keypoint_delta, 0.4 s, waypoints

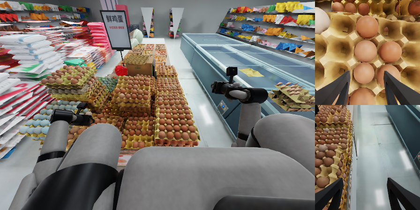R 384 317 482, 8 41 91, 100 0 -8, 60. L -469 526 349, 3 87 48, 100 -1 -4, 46. Base. Camera 738, 0 72 70, 100 -1 0

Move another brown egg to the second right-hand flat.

R500500500496500500505500500 L493551494493502499502500499 B500500500
